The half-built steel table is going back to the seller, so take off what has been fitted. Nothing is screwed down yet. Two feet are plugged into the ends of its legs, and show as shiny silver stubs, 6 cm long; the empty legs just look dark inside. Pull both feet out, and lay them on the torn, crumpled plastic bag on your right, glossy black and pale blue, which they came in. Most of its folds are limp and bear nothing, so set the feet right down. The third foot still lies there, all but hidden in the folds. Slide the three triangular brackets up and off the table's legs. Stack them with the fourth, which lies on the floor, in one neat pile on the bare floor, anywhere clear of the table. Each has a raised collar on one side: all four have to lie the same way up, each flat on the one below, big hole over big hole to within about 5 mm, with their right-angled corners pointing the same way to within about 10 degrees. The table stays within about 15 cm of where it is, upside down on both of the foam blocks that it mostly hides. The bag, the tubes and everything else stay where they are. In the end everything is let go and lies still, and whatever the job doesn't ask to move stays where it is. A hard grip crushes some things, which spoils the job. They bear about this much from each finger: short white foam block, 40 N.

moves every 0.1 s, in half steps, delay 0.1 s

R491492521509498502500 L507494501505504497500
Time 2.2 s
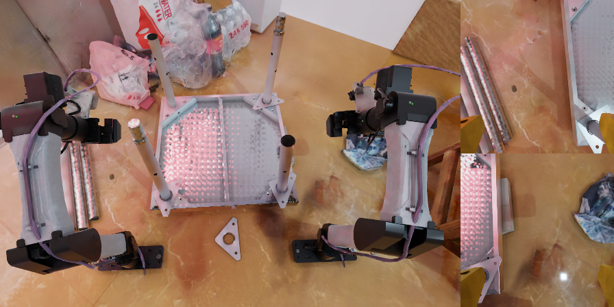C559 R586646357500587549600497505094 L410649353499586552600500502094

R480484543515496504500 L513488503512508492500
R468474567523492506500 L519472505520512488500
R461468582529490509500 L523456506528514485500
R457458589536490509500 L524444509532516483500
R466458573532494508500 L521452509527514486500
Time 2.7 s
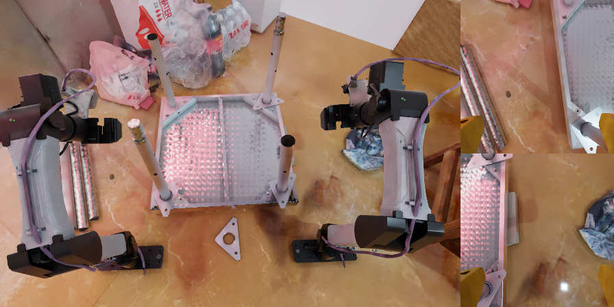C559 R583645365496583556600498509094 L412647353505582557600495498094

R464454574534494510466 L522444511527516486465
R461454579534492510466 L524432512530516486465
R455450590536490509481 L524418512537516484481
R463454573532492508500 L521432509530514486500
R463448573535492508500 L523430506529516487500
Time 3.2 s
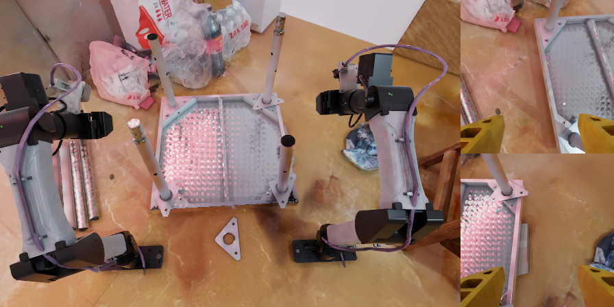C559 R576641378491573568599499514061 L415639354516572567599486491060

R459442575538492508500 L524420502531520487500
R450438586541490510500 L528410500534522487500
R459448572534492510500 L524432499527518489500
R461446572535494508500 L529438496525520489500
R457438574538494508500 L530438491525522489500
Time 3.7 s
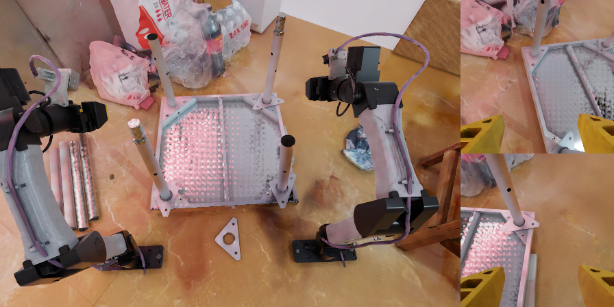C559 R569637390485560578598500519061 L418626355526559576596482481060

R448432582542492509500 L531422487530524489500
R460442568535494508500 L527436489526522490500
R462436568538496508500 L534442484523524491500
R461426569540496508500 L541446479522526492500
R451420579545496509500 L543436473525528492500
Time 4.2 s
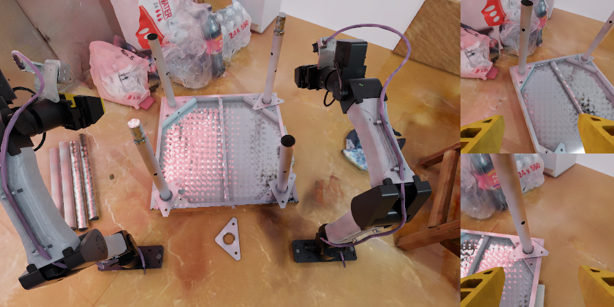C559 R561633401479547586597499524061 L422616354537546581593480469060

R459430565538498508500 L536448475521524494500
R462430565539500509500 L540456471521526494500
R462424568542500509500 L546464466519530495500
R455416577548500511500 L551462457522532495500
R462426562541500510500 L544464459520526498500
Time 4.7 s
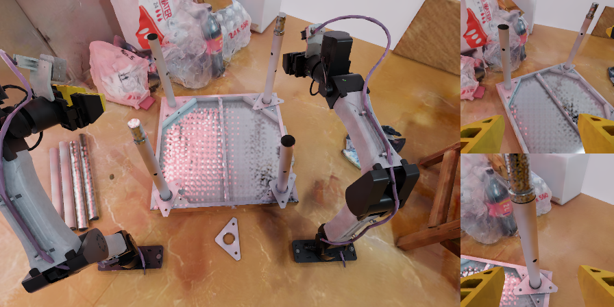C559 R553628413475530592596498527061 L428608350549536580587482455060

R464430559538502511500 L556472448523532501500
R468428557538504511500 L564482441524536502500
R471426554538504511500 L563490443522536502500
R481442536529504509500 L556500448517532501500
R493452518521504507500 L547506459514528501500
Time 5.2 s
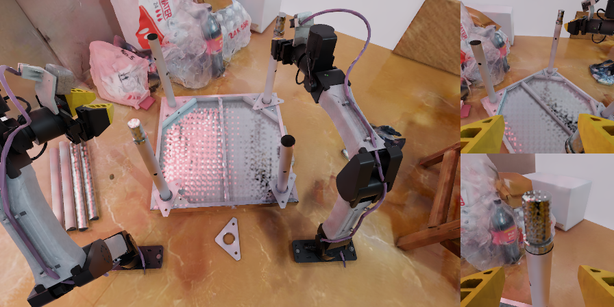C559 R545623424473514595596497528061 L436605342560527575579489440060

R499454507516504506500 L538514467510524500500
R499456504513502506500 L532512474509522502500
R499462504512502505500 L526506478509518502500
R499466504512502505500 L525504479509516502500
R497474503509502505500 L522506479507514501500
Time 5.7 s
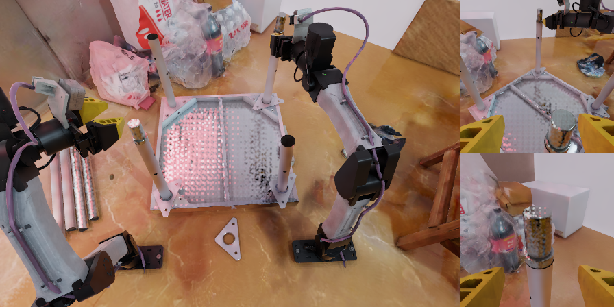C559 R545619425474508596596497526061 L442608336568525569572494431060

R497488503 L521506481506514499500
L520504483508514499500
L520500483508514499500
L514498486508510499500
L510494490507508498500
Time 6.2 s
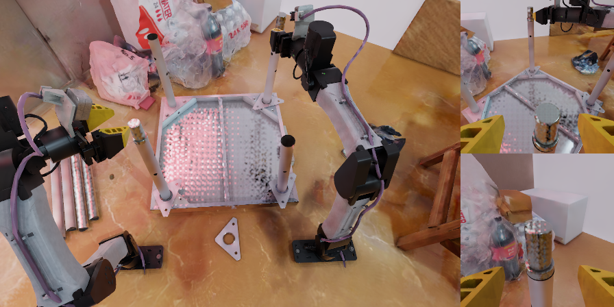C559 R544618425475505597597498525061 L444610333571525566569495428060

L508492494506508499500
L508490494506508499500
L508490494506506499500
L508492494504506498500
L508492494503506497500
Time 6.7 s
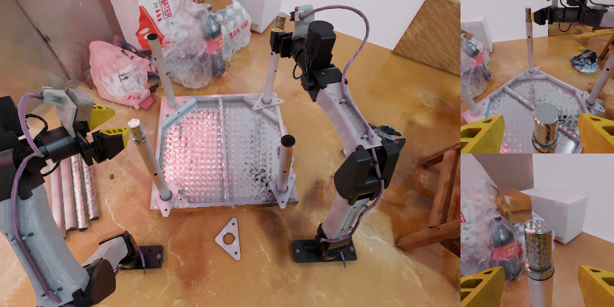C559 R544618425475506597597498525061 L445610333572524565568497427060

L505494494
L504496495
L503498497
hold
hold
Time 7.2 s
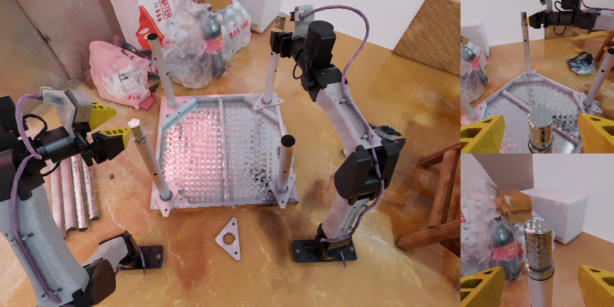C559 R544618425475506597597498525061 L446609333574522564566497425060

R497500513503500500500 L506514505
R493500528506500499500 L512526510
R484500554512500502489 L519550524500496500493
R477502575517500504489 L518562538502492501493
R481500557515500504494 L511548543506488502493
R489496532512500502500 L500526544509484502500
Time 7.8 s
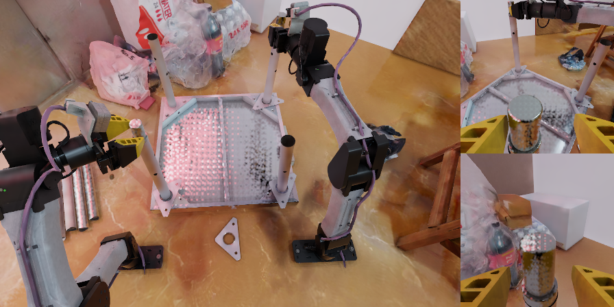C559 R542620436475501597597498525050 L452620333577523559562496421052

R496484505509500502500 L495512535504486501500
R500470497509500502500 L491502526504486501500
R501474496509500502500 L489494520506488502500
R500480497507500501500 L490496515504490501500
R500490497504500501460 L491500514504492501460
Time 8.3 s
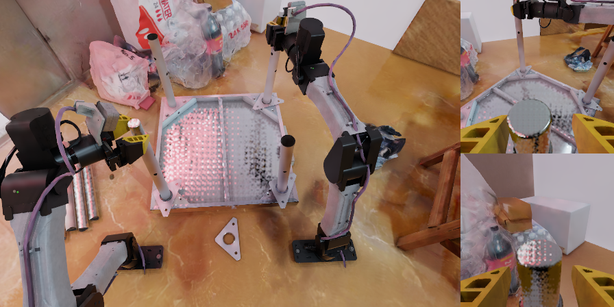C559 R541619437475498597597498525050 L452621336576523561564496423051

R500494497503500500460 L491500514504492501460
R500498497500500500468 L492502509502494501468
R500500497500500500475 L497502503500498500474
R500500497500500500475 L497502503500498500474
R500500497500500500475 L499502502500498500474
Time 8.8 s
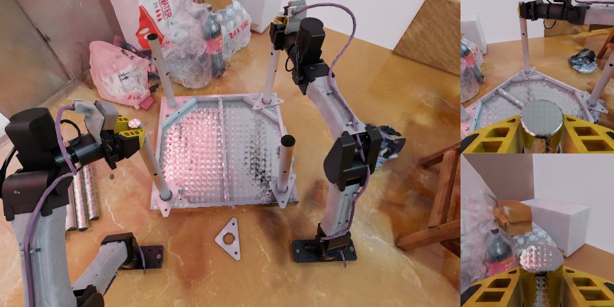C559 R541618437475497597597498525026 L451621337574522564566497425027

hold
hold
hold
hold
R501484498 L500486503
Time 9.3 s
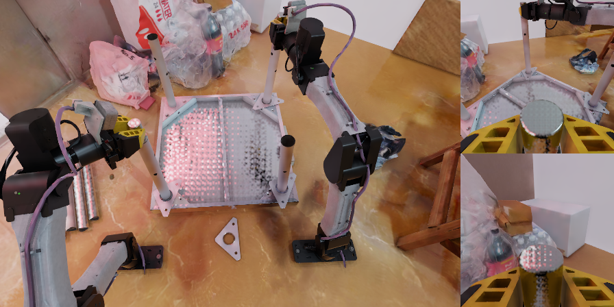C559 R541618437475497597597498525026 L451621337573522565567497425027

R501468498 L500470503
R500436497 L500440503
R501408498 L502410501
R500416500 L502404501
R499452504491500498490 L502414501
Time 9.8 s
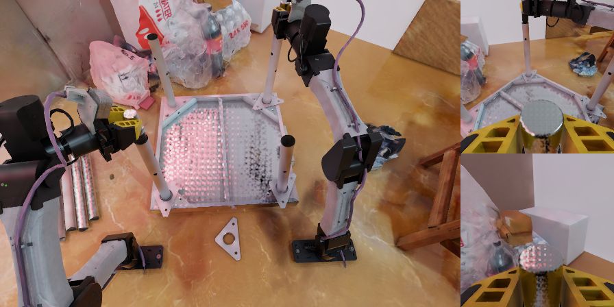C559 R542604435475492596597498525026 L451611338573522565567497426027

R497510513483500496490 L504454495
R494552523478500495490 L505482491493502499490
R494570526477500494490 L505502488493504499490
R495560525481500495490 L503500490
R495548522487500497490 L505492488
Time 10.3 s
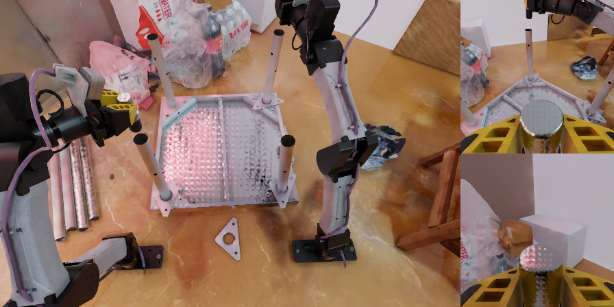C559 R542597434475492596597498525026 L451605340572524565568495426027

R496538517490500497490 L506488487
R497526513494500498490 L506488489
R498514509 L505494494
R500504503 L504498495
hold
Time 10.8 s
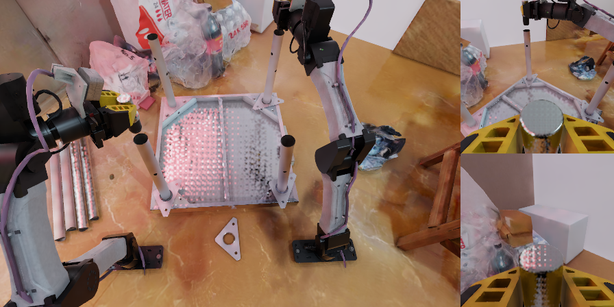C559 R541603437475498597597498525026 L451604339573523564567496426027

R500490497
R500490497
R501490498
R500490497
R500492497
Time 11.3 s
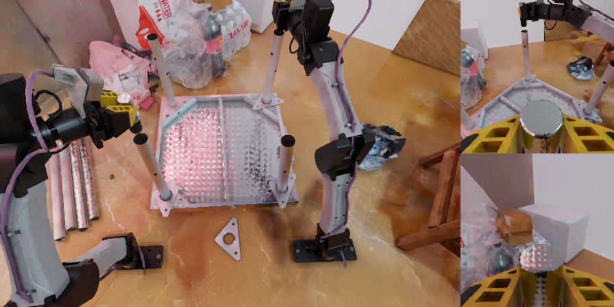C559 R541603437475498597597498525026 L452604339574523563566496425027

R501494498
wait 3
R523496491498498493490 L504494511494498495490
R544494482496498486490 L509490520486496491490
R564502470489496478490 L514484530479494485490
R586506459486496473490 L515484541474490481490
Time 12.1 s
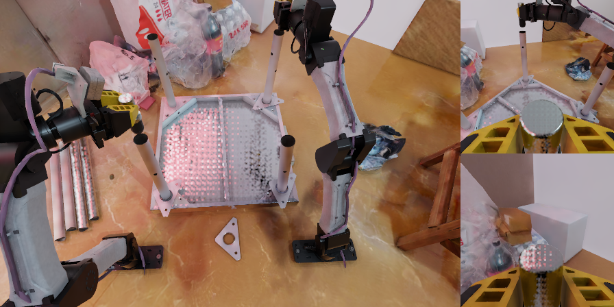C559 R545604437475501597597494525026 L454602339576523561564492424027

R590504445486494470490 L513488550470488480490
R560494446491492477490 L507490539479488485490
R546508447488490477490 L511486537480486486490
R545528452482488475490 L516490537477486484490
R554552454473488473490 L523482538477486481490
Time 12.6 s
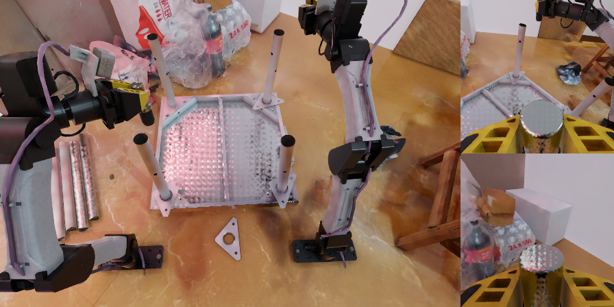C559 R560605432476510597595482525026 L457603346576528559565472429027

R545542462478492479490 L512486536484486484490
R546548460477494481490 L515492541483486486490
R540552458477492481490 L521494543481486485490
R544560453474490478490 L531494547478486482490
R536542457480490483490 L521492543484486484490
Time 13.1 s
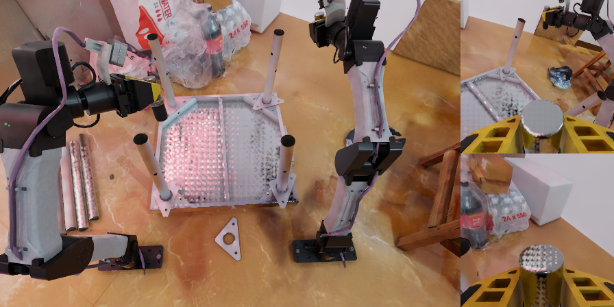C559 R570616429477529593591473532026 L464604351577531556563454438027

R540548458479492485490 L523494545484484484490
R536554457477492484490 L528492544483484483490
R537564455474490484490 L539496550481484482490
R530550460479492488490 L530496545484486484490
R532552459479492488490 L530500548484484484490
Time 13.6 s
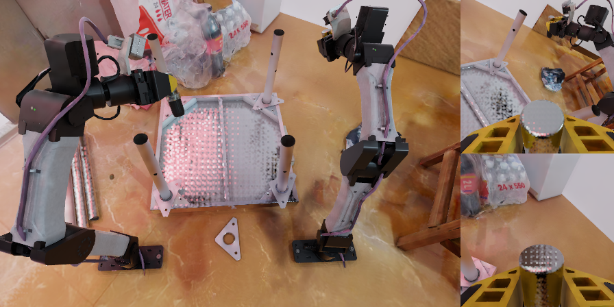C559 R580628427479544587587468537026 L472607357578534553561440449027

R530558457476492488490 L534500546483482483490
R534568456473490486490 L546504551480482481490
R526552459478492489490 L537504546484484484490
R527560460476492491490 L538510552481484485490
R526572462474490491490 L542514553480482483490
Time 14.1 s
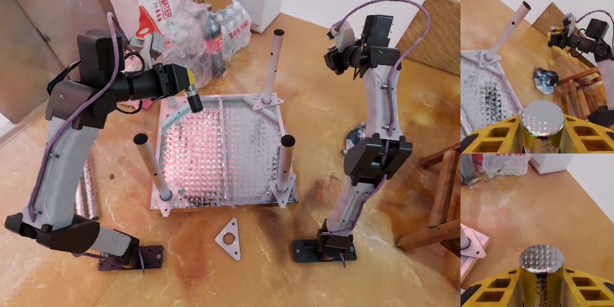C559 R586637424482555582584465542026 L480609362578535552559430460027

R532586459469490490490 L554518555478482482490
R526572462472492493490 L544512547484484484490
R525578464471492491490 L542516550483484483490
R526588465468490492490 L545518553481482482490
R535608464464492491490 L557524557478482479490
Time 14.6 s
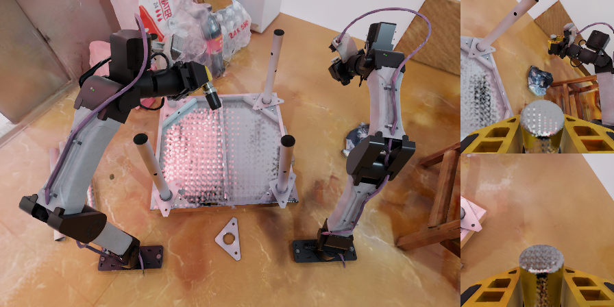C559 R592646420485565574579463549026 L490614369577537551555420475027

R532602467467494493490 L547520549483484483490
R533608463465494492490 L549526551481484482490
R532604461464492491490 L550524552483482480490
R537608458462490489490 L559526557479482478490
R532594461467492493490 L549520551484484482490
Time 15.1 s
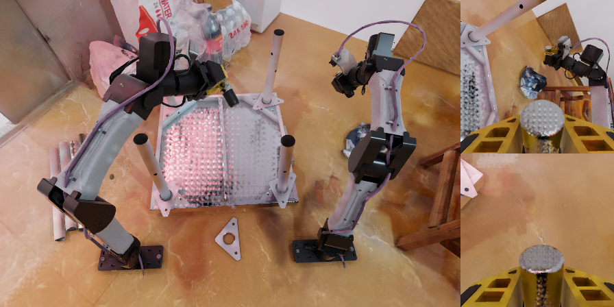C559 R598659418488575564575464556026 L500620375578538550549414489027

R531598456465492492490 L545522550484484482490
R531600453464490491490 L539514547487484481490
R535608448461490491490 L543510548488484480490
R528596453464492493490 L537510543490488484490
R531600447464490493490 L523502535495490488490
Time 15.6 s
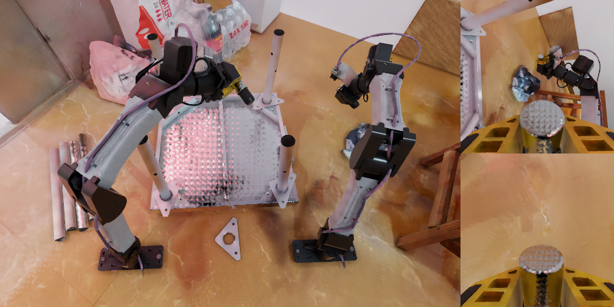C559 R605672415492584553569466564026 L509628381578539549543410504027

R532598446462488492490 L508486525502490491490
R536604441461486491490 L503470515508492491490
R529590446465490495490 L500466513509492492490
R531594440464488493490 L500468513509494492490
R533592439464486491490 L498470512508494494490
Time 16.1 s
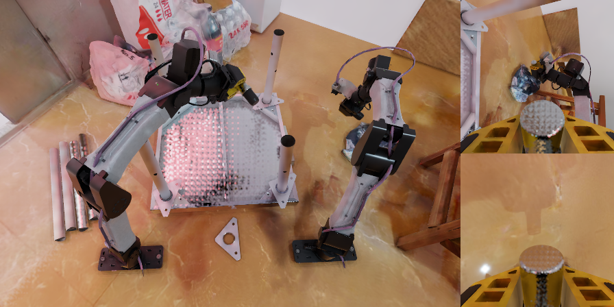C559 R612685411497591541563470572026 L512631383578540548541409509027

R539600437462484489490 L500472510508494494490
R529586443465488495490 L499480507507496495490
R532588446468490495490 L499492504
R531584447473490496490
R525574451476490498490
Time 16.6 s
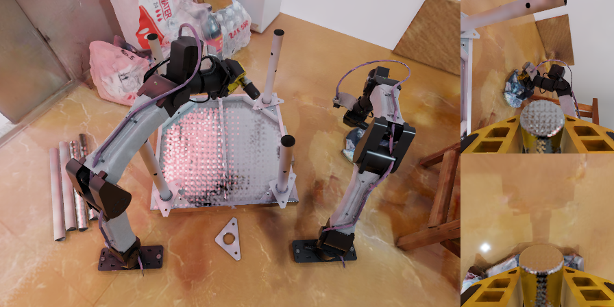C559 R619697407502596529555475580026 L512627385578535552538408506027

R524576452479494501490 L500504497
R519572458482496503490 L500504497
R511562462485498506490 L500504497
R508558465486498507490 L500504497
R505554465486498507490 L500504497
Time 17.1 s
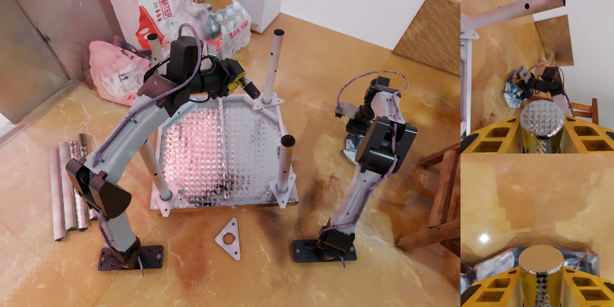C559 R624706404505597525552476582026 L512626385578535552538408506027

R504552464486500507490 L498504499
R502552463485500509490 L498504499
R498548462485500509490
R498546462485500509490
R496546461485500509490
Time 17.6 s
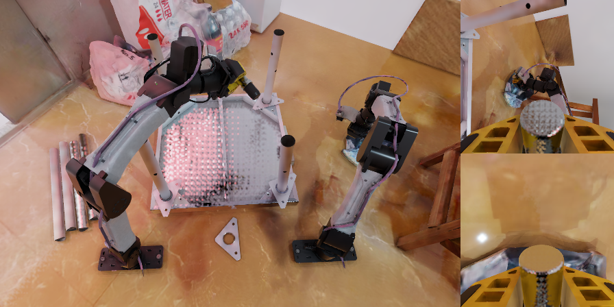C559 R627710404506597525551475582026 L512627385578535552538408506027

R498546462485500509490
R496546461485500509490
R492542462484500510490
R489536463484500510490
R488532464485500511490
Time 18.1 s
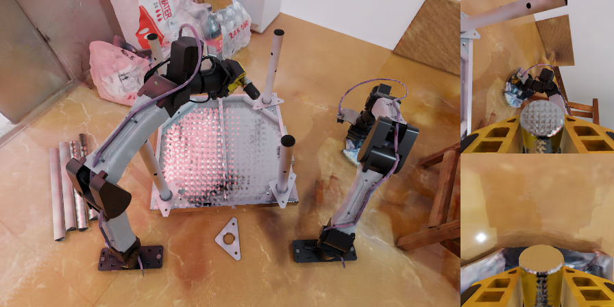C559 R628713403506597525551475582026 L512627385578536552538408506027

R488528464487500510490
R488528464487500510490
R488526467487500510490
R488516477491500508490
R489510485494500508490
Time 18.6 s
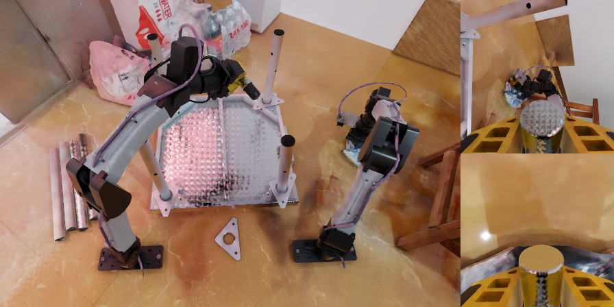C559 R628715401505597522551479583026 L512627385578536552538408506027

R489504491496500505490
R492502494
R497502497
hold
hold
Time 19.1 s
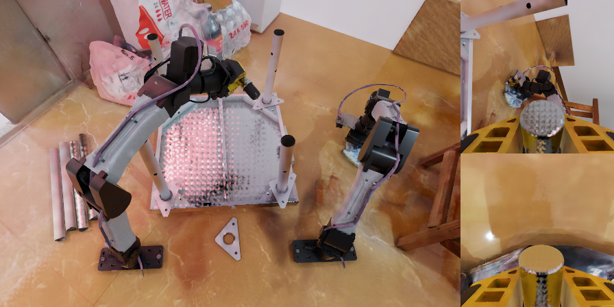C559 R627716399502598520552482584026 L512627385578536552538408506027

hold
R499498502500500500516 L489502507497500503490
R499498502500500500516 L479506513496498505490
R500498503500500500515 L493502505499500502490
L510492498504502498490
R493484505 L515488494
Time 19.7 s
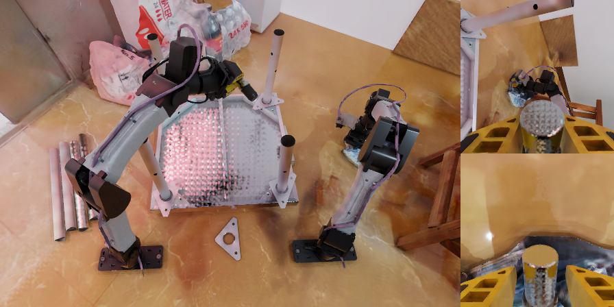C559 R627717399502598519552482584041 L510628385577538552540409508027

R488472508 L513488497
R476446514 L507488501
R466422519 L505488504
R472432515 L505488504
R461428507505506504500 L505488504
